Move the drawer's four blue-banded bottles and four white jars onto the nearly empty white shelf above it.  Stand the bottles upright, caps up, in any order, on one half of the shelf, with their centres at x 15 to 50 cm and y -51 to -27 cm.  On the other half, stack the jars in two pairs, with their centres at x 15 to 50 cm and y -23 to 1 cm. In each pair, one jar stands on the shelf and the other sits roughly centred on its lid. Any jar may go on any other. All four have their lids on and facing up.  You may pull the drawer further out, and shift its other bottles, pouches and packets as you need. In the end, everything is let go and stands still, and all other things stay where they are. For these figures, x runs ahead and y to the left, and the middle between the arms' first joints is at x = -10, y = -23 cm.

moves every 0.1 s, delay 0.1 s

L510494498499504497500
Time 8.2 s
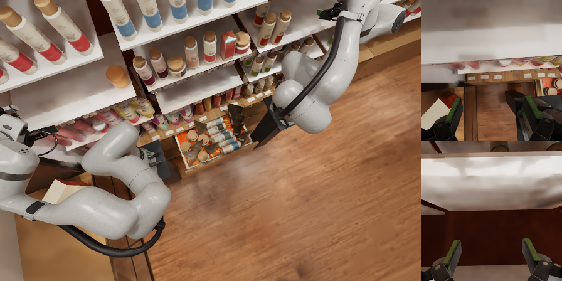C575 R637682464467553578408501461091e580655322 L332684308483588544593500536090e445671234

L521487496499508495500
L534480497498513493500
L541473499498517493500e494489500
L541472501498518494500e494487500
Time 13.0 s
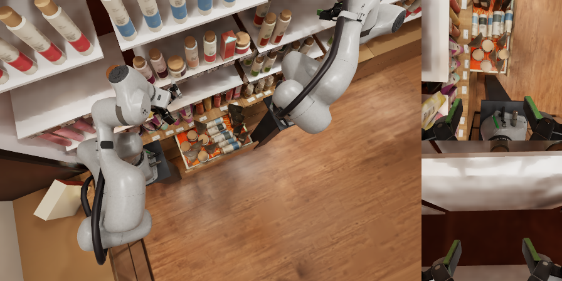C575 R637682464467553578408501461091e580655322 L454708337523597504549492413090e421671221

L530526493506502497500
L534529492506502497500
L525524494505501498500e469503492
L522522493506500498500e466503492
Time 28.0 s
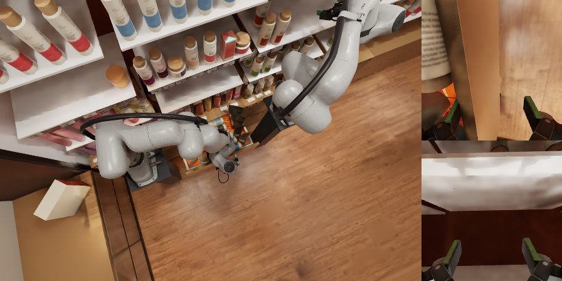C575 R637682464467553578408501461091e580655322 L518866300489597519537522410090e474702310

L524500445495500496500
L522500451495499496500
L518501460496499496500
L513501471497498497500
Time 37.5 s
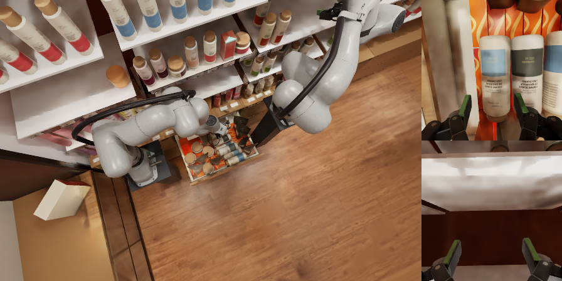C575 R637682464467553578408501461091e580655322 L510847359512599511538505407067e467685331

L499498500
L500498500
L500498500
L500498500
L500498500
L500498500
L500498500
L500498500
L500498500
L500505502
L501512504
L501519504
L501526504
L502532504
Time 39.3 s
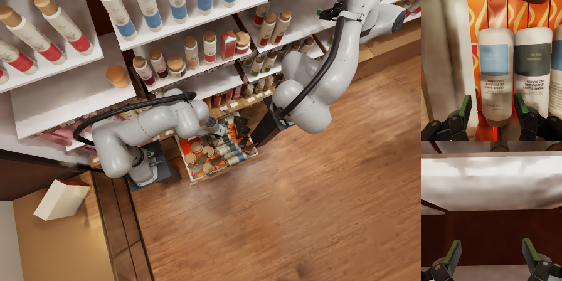C575 R637682464467553578408501461091e580655322 L508852358511599510538505408067e467690331

L506513505
L504512508
L502512512
L499512514
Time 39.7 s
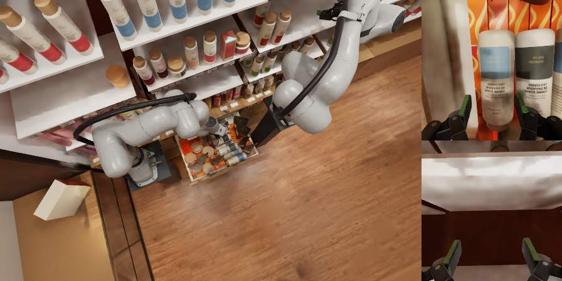C575 R637682464467553578408501461091e580655322 L509853359512599511538506408067e467691331

L497511515
L499510511
L500509506499503500500
L503511499499503500500
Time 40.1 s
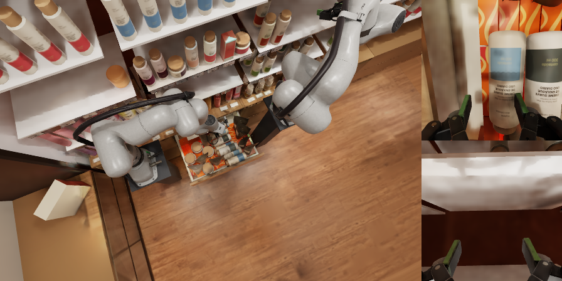C575 R637682464467553578408501461091e580655322 L508854363512599511540506409068e466692333

L505513494499503500500
L505518494499503500500
L505521494499503500500
L504523496499503501500
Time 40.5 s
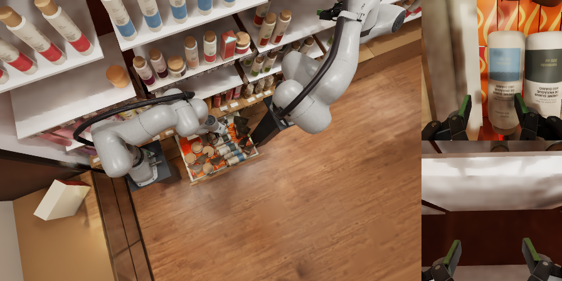C575 R637682464467553578408501461091e580655322 L508855362512599511540505408068e466693333

L503523497500503501500
L502526499500503501500
L501528500
L500530501
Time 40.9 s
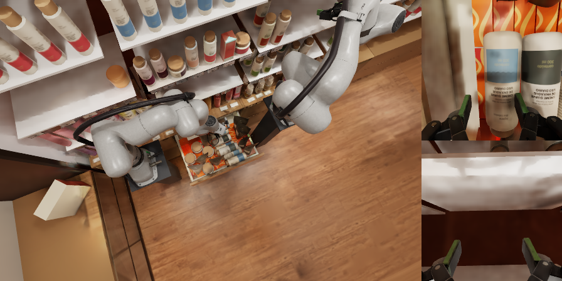C575 R637682464467553578408501461091e580655322 L510855361513599510539505408068e466694333

L498531503
L497528504
L496524504
L499517504
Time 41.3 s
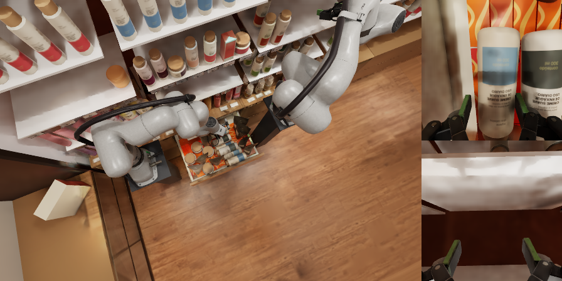C575 R637682464467553578408501461091e580655322 L509860360512599510539505408068e466697333

L501512504
L502508504
L502507503
L501507503
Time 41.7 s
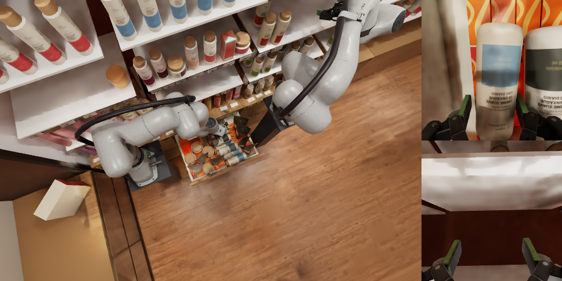C575 R637682464467553578408501461091e580655322 L509862361512599510538505408068e466700333

L500506502
L500504502500500500460
L499502501500500500460
L500500500500500500460
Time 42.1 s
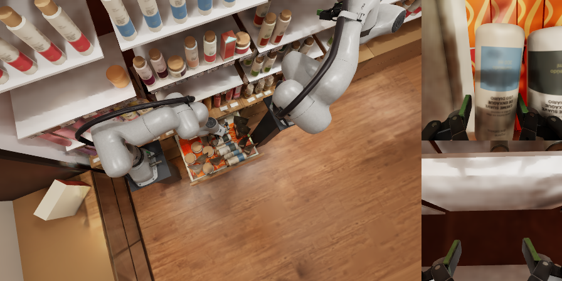C575 R637682464467553578408501461091e580655322 L509863361512599510537505407063e466702333

L500500499500499500460
L500500499500499500460
L500500499500499500460
hold
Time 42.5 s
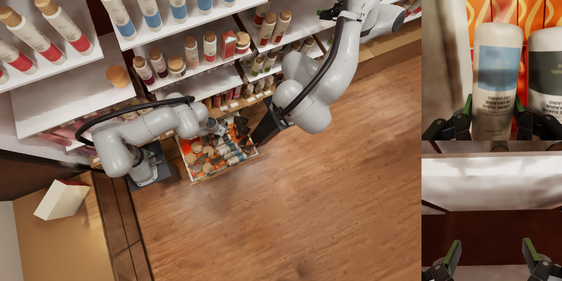C575 R637682464467553578408501461091e580655322 L509863361512599510537505407059e466702333

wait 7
L500495499
L500489499
L500484499
L500479499
L499473499
L499468499
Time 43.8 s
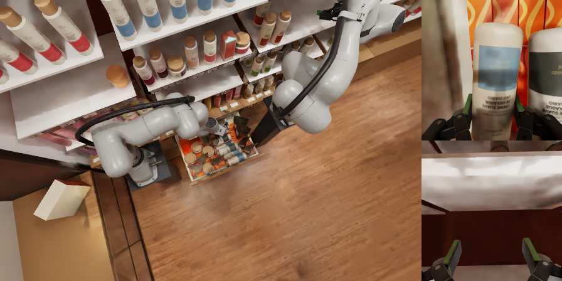C575 R637682464467553578408501461091e580655322 L509863361512599511538505408059e466701333

L499463499
L498460499
L498460497500502502490
L498460496501502502490
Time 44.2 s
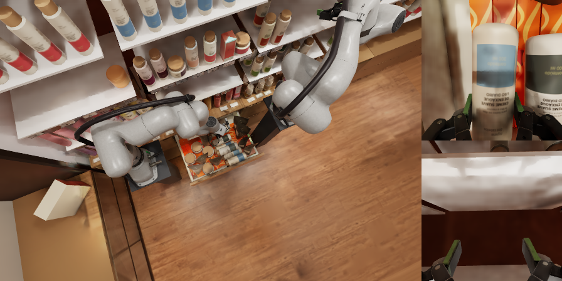C575 R637682464467553578408501461091e580655322 L510859362512599511538505408058e466698333

L499460494502502504490
L501460492503501506490
L503460490505502508490
L505459489506502509490
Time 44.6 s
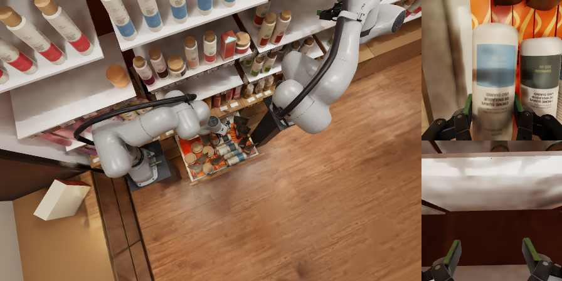C575 R637682464467553578408501461091e580655322 L512854361509599512537508408058e468692330

L506459489506502510490
L506460490506502511490
L504459494505503511490
L502459499504504510490
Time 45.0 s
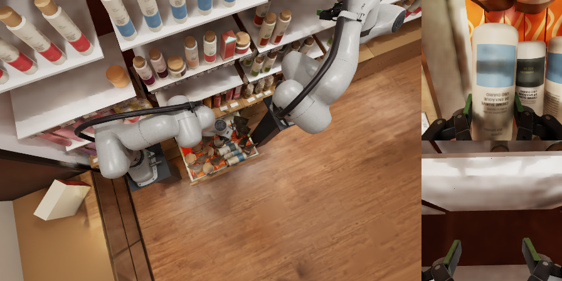C575 R637682464467553578408501461091e580655322 L515847358500598519533518407058e471686320

L499452507501509511490
L496445513499513513490
L494438516498518515490
L494433516497521517490
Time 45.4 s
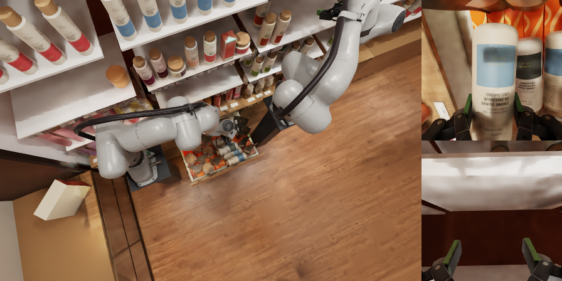C575 R637682464467553578408501461091e580655322 L516839359489597522524524406058e471679316

L495432512497522517490
L496434509497523518490
L498437508497523517490
L500439508498524518490
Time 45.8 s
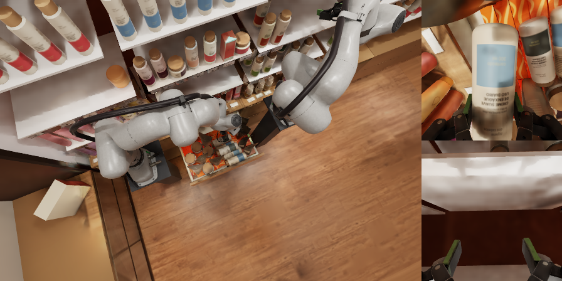C575 R637682464467553578408501461091e580655322 L515823365476594525501526404058e468668318

L502441509499524517490
L504442511500524517490
L507443512501524517490
L509443512502525518490
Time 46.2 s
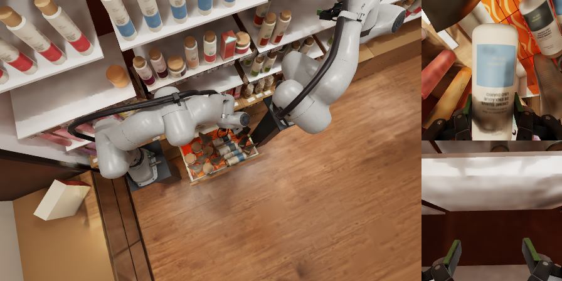C575 R637682464467553578408501461091e580655322 L516809368466588532476525406058e466662316

L512444511503525518490
L514444511504524518490
L514445511505524518490
L514444513506524518490
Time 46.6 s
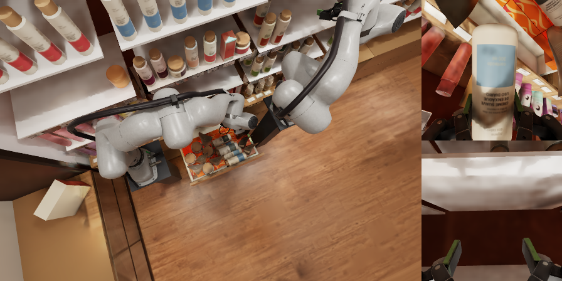C575 R637682464467553578408501461091e580655322 L519796372460580545452524415058e465659313

L514444515508524517490
L514444516508523517490
L513444517509523517490
L513444517510523518490
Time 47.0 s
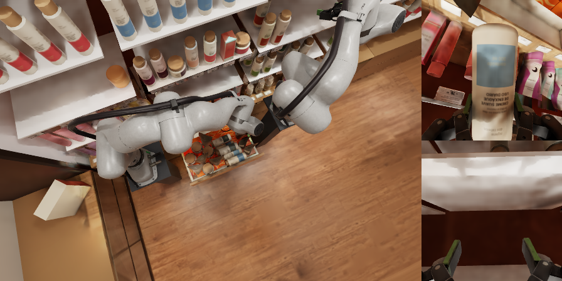C575 R637682464467553578408501461091e580655322 L524783375460569560432522430058e466657308

L512444518511523517490
L512445517511523517490
L510445518512522516490
L507446518512522516490
